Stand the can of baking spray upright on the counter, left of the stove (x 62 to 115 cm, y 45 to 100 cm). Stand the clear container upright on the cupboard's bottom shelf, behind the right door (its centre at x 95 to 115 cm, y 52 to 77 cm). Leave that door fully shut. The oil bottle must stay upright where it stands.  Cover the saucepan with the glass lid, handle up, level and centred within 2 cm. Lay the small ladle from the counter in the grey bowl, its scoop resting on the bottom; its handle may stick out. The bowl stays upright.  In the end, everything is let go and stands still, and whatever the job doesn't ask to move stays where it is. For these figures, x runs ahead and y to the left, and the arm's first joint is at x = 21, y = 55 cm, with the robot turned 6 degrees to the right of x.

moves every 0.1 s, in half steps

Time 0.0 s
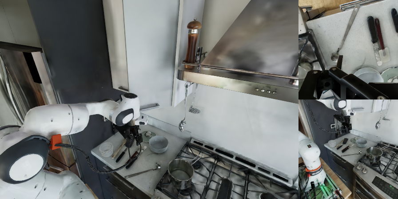C526 R472665429499599513436489576089e401580325

R482478495508496493481
R463456491513494487481
R435420483524488476484
R410392474534484467494
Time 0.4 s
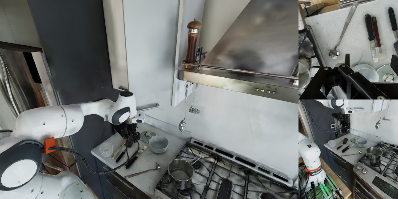C526 R468659429503598518433489574070e397583319

R398376473539482461500
R396372473543480459500
R409376490543482457500
R422382510543482459500
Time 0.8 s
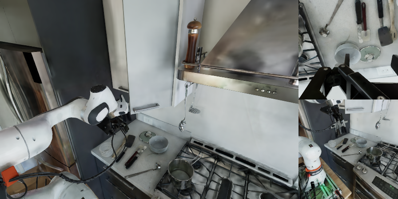C526 R455639428519591537424490564070e385595300

R445386540543482461500
R461390565541482463500
R476392590539482463500
R488396607538482465500
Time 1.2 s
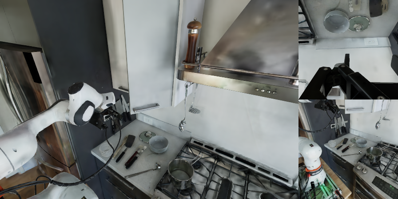C526 R449621438532575558417493555070e382602294

R500398618534482466500
R509396628530482468500
R534418616520486474500
R559438598511490483500
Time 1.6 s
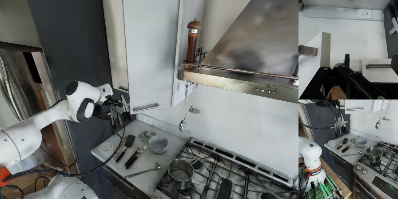C526 R449608453537560572412497548070e384597299

R561460570503494488500
R561474536499498492500
R553480508500498494500
R549480478500498494500
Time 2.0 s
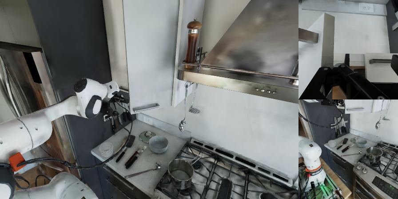C526 R456606459537558572412498547070e387591305

R545482457500498494500
R540484443500498494500
R543488431500498494500
R551490422500500494500
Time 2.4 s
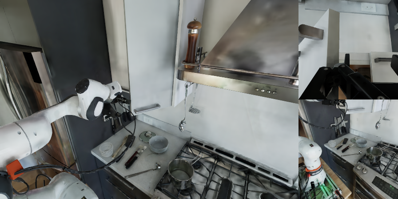C526 R460605452536558573412497547070e388593302

R552492420498500494500
R555494422498498494500
R555496426498498494500
R521488462499506490500
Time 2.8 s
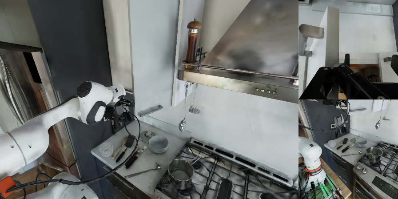C526 R467604443537558573412497547070e386597297

R486480497501512488500
R477474538501522488500
R486466561503532486500
R504456578505538486500
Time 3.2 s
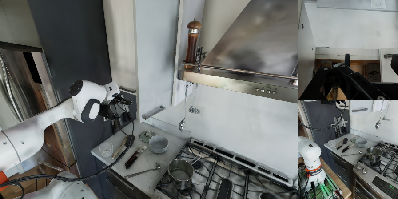C526 R463601446546555570416500554070e381598300

R517462567505530488500
R535458572505528490500
R549454573505528492500
R558446580507532491500
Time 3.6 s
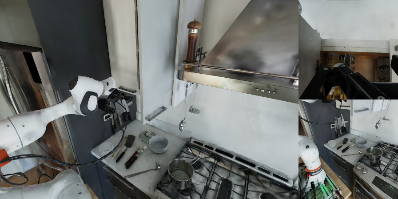C526 R466597455558550564425503566070e374594314

R549452571505526492500
R557452570505526492500
R563450568505526492500
R571444569507528489500
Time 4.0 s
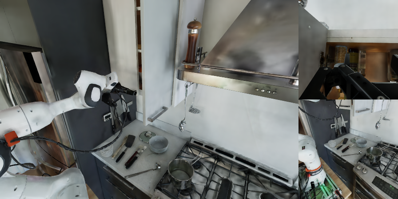C526 R472593463566547558433504574070e372591327

R560452560507522491500
R564452560507522491500
R568450559507522491500
R575444565507524491500
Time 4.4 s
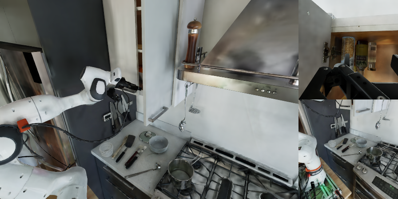C526 R480588470574543551442504581070e372590341

R564452556506520494500
R566452555506522494500
R568450555506524494500
R572448559506526494500
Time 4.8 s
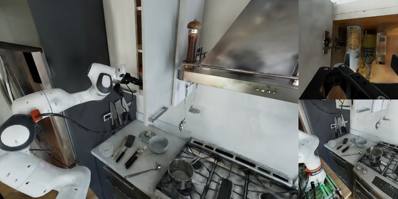C526 R491582478582538543452503588070e376589355

R560454550504522494500
R564452550504524494500
R566448551506524494500
R570446555506526494500
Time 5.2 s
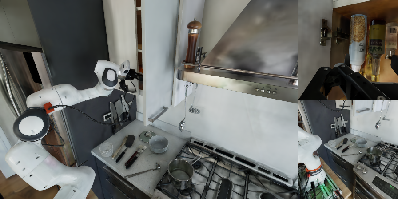C526 R498578485586535536460503592070e380589366

R562450548506522494500
R557452542506520496500
R549454535506518496500
R540456531504518496500
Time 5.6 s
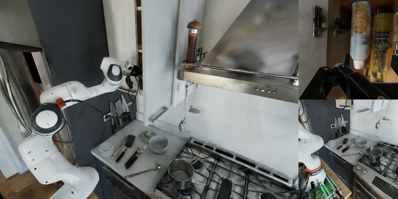C526 R507574491590532529469502595070e387591378

R534460526504516496500
R530464522504514496500
R525466516504512496500
R521470513502510496500
